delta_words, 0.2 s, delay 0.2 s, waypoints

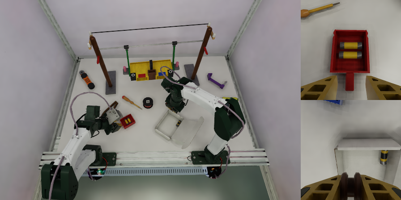R 117 847 422, -4 100 2, 79 4 -62, 17. L -194 884 355, 58 73 35, 54 -2 -84, 31. Camera 950, -1 87 50, 100 1 0

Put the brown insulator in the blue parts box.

R right 19 up 3 away 52 tipnear 2 cw 5 tipright 2 close 17 L right 0 tipaway 0 open 1
